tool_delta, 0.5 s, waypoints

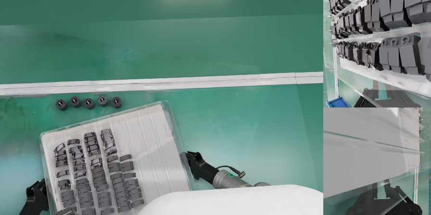R 68 865 123, -62 60 51, -19 -75 64, 14. L -342 865 47, 6 65 76, 19 74 -64, 14. Camera 890, 0 95 31, 100 0 0

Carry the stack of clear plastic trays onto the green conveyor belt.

R530504503498506501499 L525494508502505500499
